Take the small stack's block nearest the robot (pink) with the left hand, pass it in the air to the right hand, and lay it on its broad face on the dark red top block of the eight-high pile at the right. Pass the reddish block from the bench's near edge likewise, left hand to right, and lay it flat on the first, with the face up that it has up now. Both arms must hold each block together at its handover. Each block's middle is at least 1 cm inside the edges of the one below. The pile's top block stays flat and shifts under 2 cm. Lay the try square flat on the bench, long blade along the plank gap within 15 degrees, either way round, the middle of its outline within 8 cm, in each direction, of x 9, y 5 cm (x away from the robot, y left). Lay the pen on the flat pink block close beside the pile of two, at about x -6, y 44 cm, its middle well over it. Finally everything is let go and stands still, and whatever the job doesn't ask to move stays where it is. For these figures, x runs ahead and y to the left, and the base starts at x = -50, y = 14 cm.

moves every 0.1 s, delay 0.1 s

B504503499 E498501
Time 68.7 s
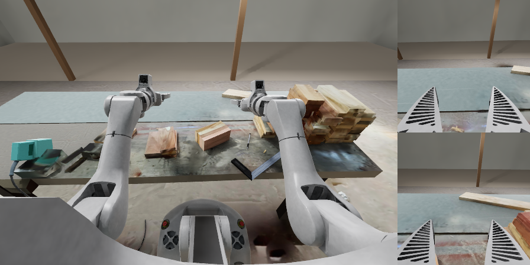C542 R557612437498545589600501502119e549588281 L445604440500541591600502499119e435587283 E500542

B509505499
B513508499
B516510500
B518511500
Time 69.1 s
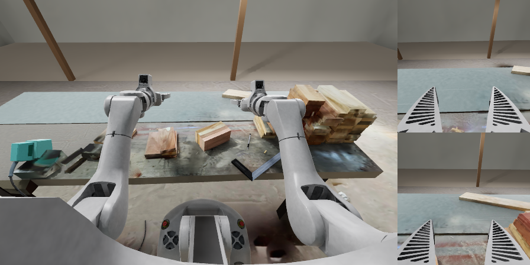C542 R557612438498545589600501502119e549588281 L445604441500541591600502499119e435587283 E500542

B518512500
B518512500
B518512500
B518512500
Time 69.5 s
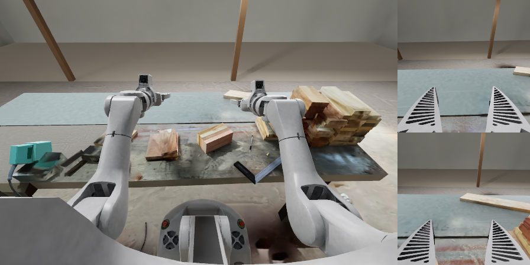C542 R561607439498545589600501502119e554583282 L449598442500541591600502499119e439582284 E500542

B519512500
B519512500
B519512500
B519512500
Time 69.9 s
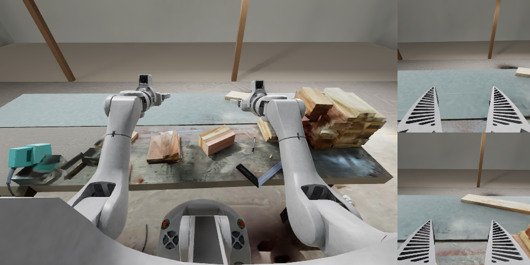C542 R559612437498545589600501502119e552587280 L447603440500541591600502499119e437587282 E500542

B518512500
B518512500
B518513500
B518513500
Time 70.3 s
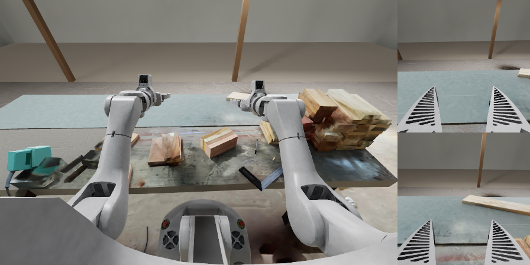C542 R556613437497545589600501503119e550589280 L443604439499541591600502500119e435588281 E500542

B519513500
B519512500
B519512500
B519512500
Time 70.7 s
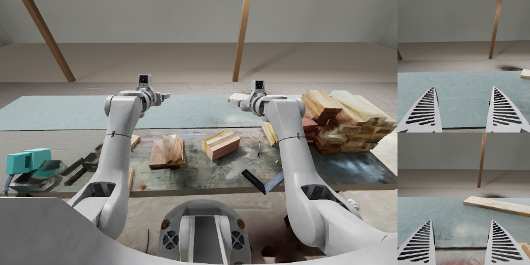C542 R556611437497545589600501502119e549587281 L444603440500541591600502500119e434586283 E500542

B518512500
B518512500
B518512500
B518512500
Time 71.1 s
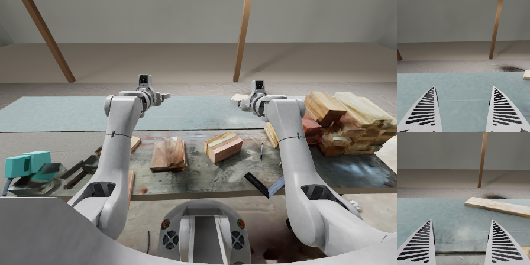C542 R561612440498545589600501502119e554588283 L449603443500541591600502500119e439587285 E500542

B514510500
B510507500
B506505500
hold
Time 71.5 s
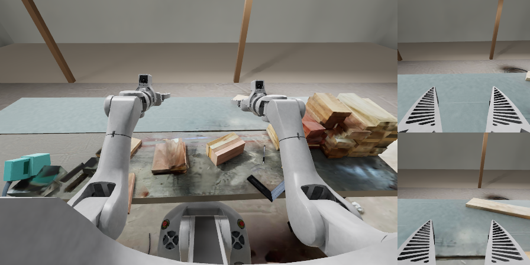C542 R554614439497545589600501503119e548590282 L442606441499541591600502500119e433589283 E500542

hold
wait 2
R506499491 L512504494499503501500
R511498481500498500500 L524508488497507501500
R521499466500497500500 L539515478495511502490
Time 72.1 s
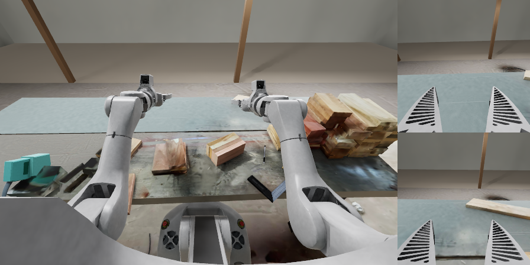C542 R555613436497545589600501503119e549591280 L445606440502542591600502497119e433590283 E500542

R527500455500496500500 L549518473494514503490
R530501450500496499500 L554521470494516503488
R530501449500495499500 L552521470494515503493
R528501449499495499500 L552521469494515503489
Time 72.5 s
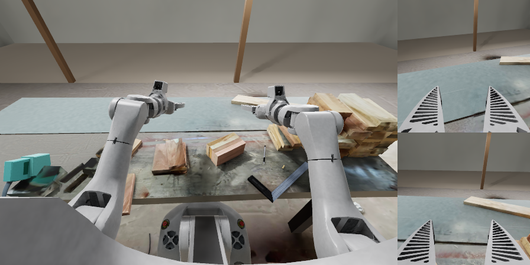C542 R566611420491544590600501509119e559597267 L466613429518549585597505476102e430590280 E500542

R528502448499496499500 L552520470494515503493
R527501449500495500500 L551520471493515504490
R527501449500495499500 L552519471493515504493
R527499449500495499500 L551515473495515503489
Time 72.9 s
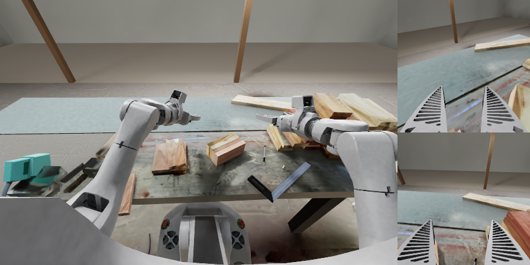C542 R578610399486544589599501515119e569599250 L489622416534558574589506455087e428589281 E500542

R525499449500495500500 L551515473495515503493
R525500451500495499500 L551517473494515503490
R525500451500495499500 L551517473494515503493
R519501461500496500500 L551516474494515503489
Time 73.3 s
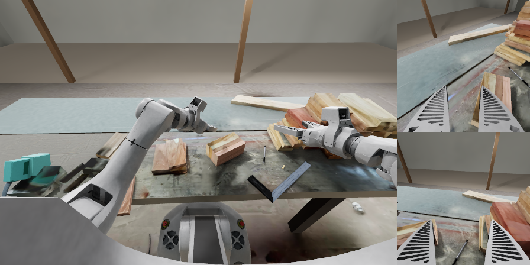C542 R590608379481543588598500521119e577597233 L512630403547565560576505436072e428586287 E500542

R513502471 L551516474494515503493
R506500485 L551515475495515503489
R500500495 L553514475495515503493
R498499500 L544508482496512502493
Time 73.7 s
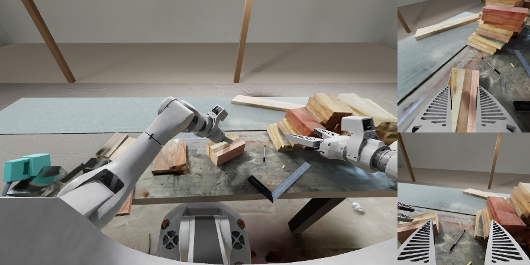C542 R595609370479543587597500524119e579594224 L533639390554572542560502420056e432581295 E500542

R499498501 L534504488497509501500
R499498501 L518500495499505500500
L507497501
R499498501 L502498502
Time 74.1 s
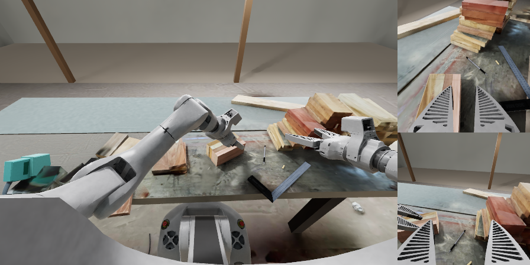C542 R595609370479543587597500524119e579594223 L544641386557575533551499414050e437577301 E500542

R499498501 L501499501
L502498501
L502498500
L501498500
L501498500
L501499500
hold
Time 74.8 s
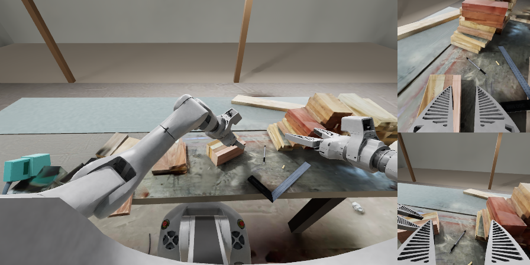C542 R595608370478543588597500524119e579594223 L544641386557575534551500414050e439577302 E500542

hold
L514501505
L527502510
L544502517
L554503522
L547513519
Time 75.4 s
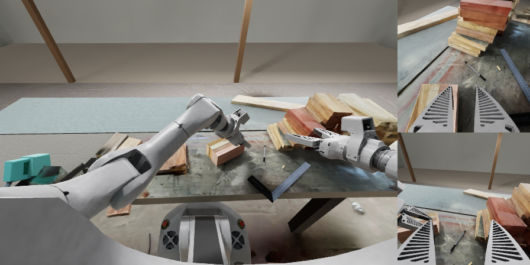C542 R595608370478543588597500524119e579594224 L556644390557575533551499414050e448573305 E500542

L535522516
L522527512
L516524509
L500510501
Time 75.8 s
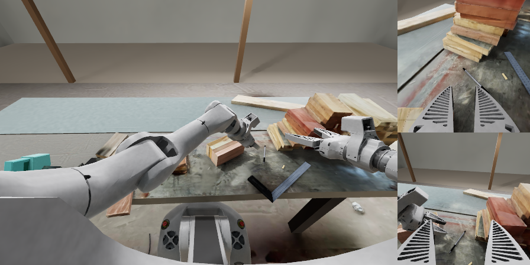C542 R595608370478543588597500524119e579594224 L568654395558575533551499414050e461565310 E500542

L488497494e480513496
L477498489e470520493
L471499490
L473499488
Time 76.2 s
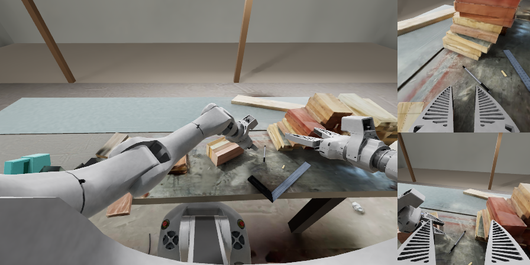C542 R595608370478543588597500524119e579594224 L564653393558574534550500414050e456568308 E500542

L474499487
L474499486
L474498486
L476493487
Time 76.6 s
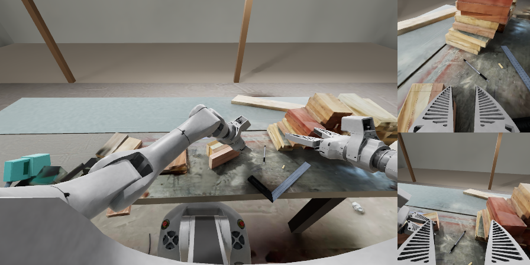C542 R595608370478543588597500524119e579594224 L555651388558574534550500414050e446575304 E500542

L478487489
L476481489
L472479489
L456489485500500499500
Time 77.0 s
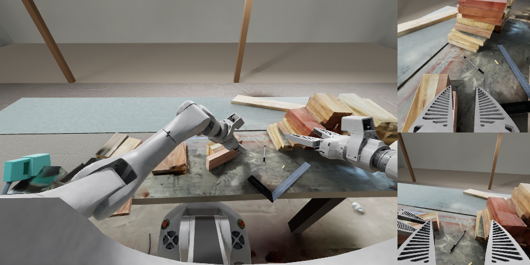C542 R595608370478543588597500524119e579594224 L546644384558574534551500414050e436578300 E500542

L443500481501500498500
L434508478
L435508476501500499500
L446506480
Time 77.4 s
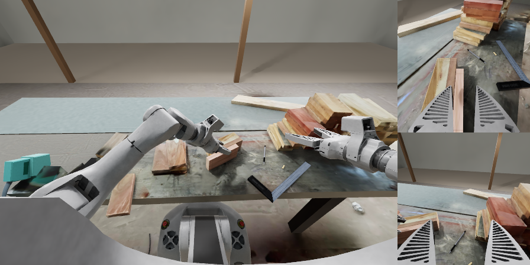C542 R595608370478543588597500524119e579594224 L524641377560572535551499414050e418580290 E500542

L459508482500500499500
L479504490
L493504495
hold
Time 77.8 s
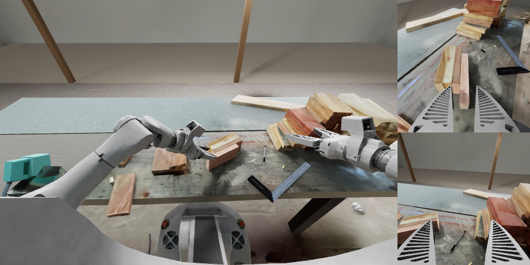C542 R595608370478543588597500524119e579594224 L510643372561571536551499414050e406579279 E500542

hold
hold
R494500499502495497500 L504508501500501500500
R488499498505491494500 L508517503
R482502496508486490500 L506519504
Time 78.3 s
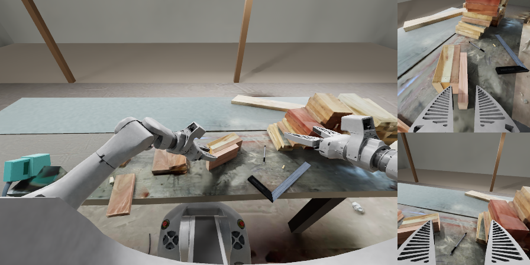C542 R593607370475541588596497528119e580594222 L511646372561571535550499414050e406579279 E500542

R476504495510483488500 L503517506
R475505494510482487500 L502517504
R474504494510481487500 L503517503
R474503495511481487500 L502510502501500500460
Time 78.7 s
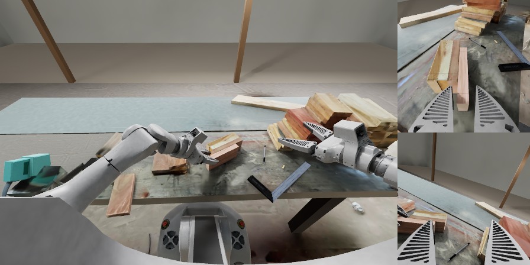C542 R583606369460533586585477548119e583591218 L513653373561571535550499413050e408581280 E500542

R475503496511481487500 L500503501501500500460
R475501497511481487500 L499501501500500500471
R474499497511482487500 L499501501500500500472
R474499498512481487500 L501490498500500500472
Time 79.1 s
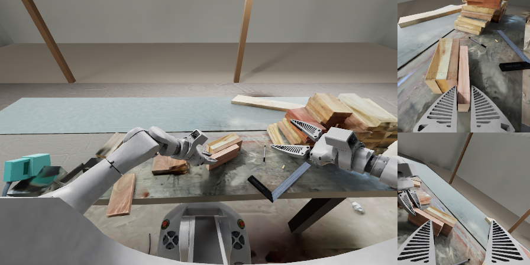C542 R573607367443528577563455563119e588590222 L514654373562570535550499413029e409581279 E500542

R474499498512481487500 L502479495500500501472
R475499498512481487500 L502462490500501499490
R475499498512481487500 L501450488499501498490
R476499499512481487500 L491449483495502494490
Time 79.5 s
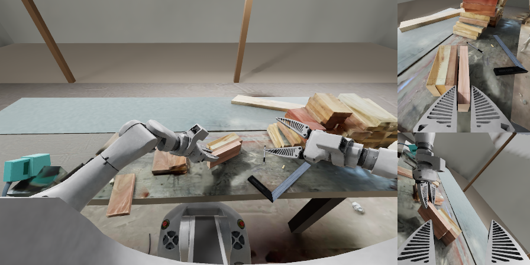C542 R562606365429527565536435567119e594590232 L514643370563570534549498413029e406580279 E500542

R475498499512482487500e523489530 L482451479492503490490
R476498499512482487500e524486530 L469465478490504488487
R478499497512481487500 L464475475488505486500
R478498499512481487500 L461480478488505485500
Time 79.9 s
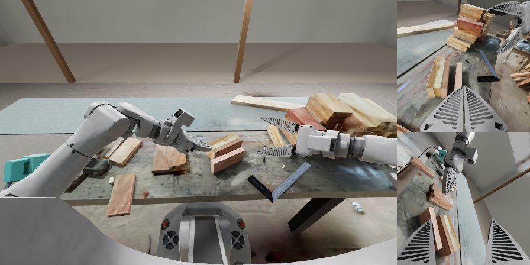C542 R551606363418531549506421560119e600587243 L506624362575562522543480412000e398575275 E500542

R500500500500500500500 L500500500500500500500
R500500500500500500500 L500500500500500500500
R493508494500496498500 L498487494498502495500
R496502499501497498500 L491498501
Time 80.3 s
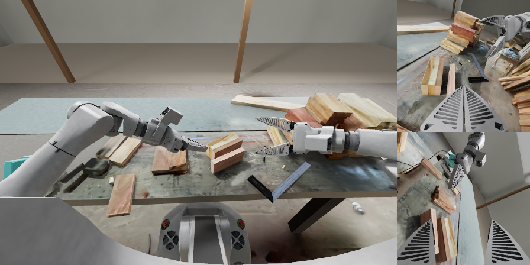C542 R548606362416533543497417556119e602586249 L502620358581556516538471412000e394572272 E500542

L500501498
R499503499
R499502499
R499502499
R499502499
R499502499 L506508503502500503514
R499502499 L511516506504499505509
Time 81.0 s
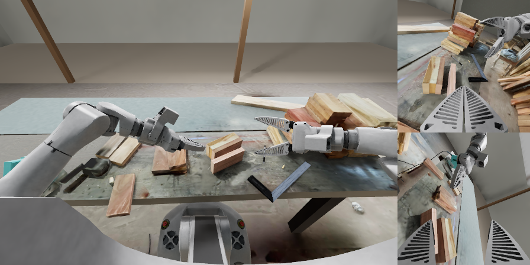C542 R547606362416533542495417556119e602586250 L501620358581557516538471412001e394572271 E500542

R499502499 L520525511507498508521
L526533514508497511514
L530534515509498512524
L530533517510498512517
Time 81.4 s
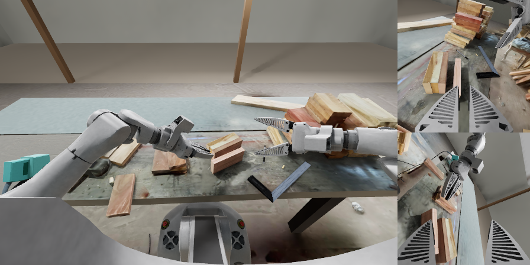C542 R547606362415533542495417556119e602586250 L509633362572565524543484411026e399576275 E500542

L523524515508498509516
L516517511505498506510
L507508508503498503505
L503502504
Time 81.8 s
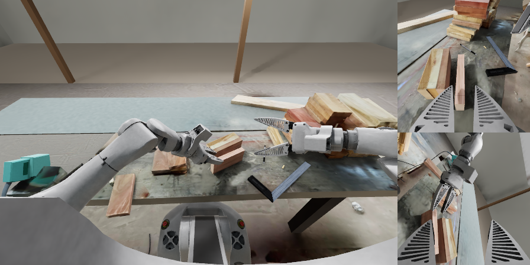C542 R547606362415533542495417556119e602586250 L518643366564570532546498411045e407580279 E500542

L499501503
L499501501
L499501501
L499501502
L499501502
L498501502
L498501502
L498501502
L498501502
L498501502
hold
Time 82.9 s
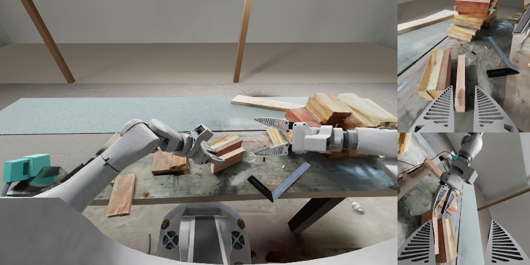C542 R547606362415533542495417556119e602586250 L518643366563570533547499412046e408581279 E500542

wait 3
R499500500501499499500 L502509505500501501500
R498500500 L504517509
R497500501502498498500 L506517508
R496500501502497498500e510492503 L506516504
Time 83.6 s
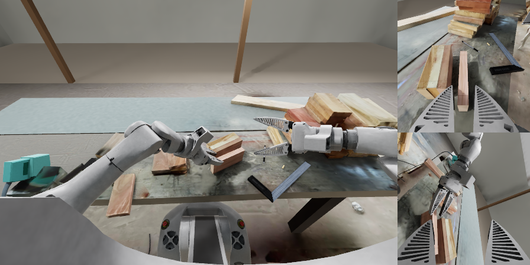C542 R546606362415534541494417555119e603585251 L518648368562571532547499412046e409581281 E500542

R496500501502497497500e512490504 L506515502
R499500501503497496500 L505515501
R495499501504496497500 L504509499500501500460
R494498501504495497500 L503503498500501500460
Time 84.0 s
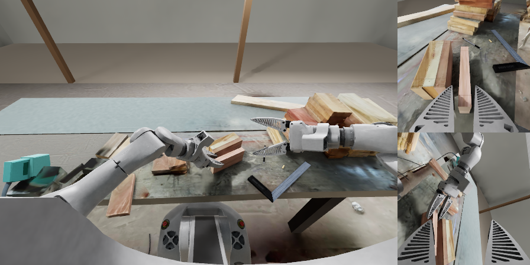C542 R544607362415536538488415552119e605583253 L519654370562571532546499411038e411582281 E500542

R494498502504495496500 L503499499500501499471
R494498502504495495500 L503499499500500499471
R493499502504495496500e506493512 L503488497500500500471
R494499502504495496500e506492512 L505477494
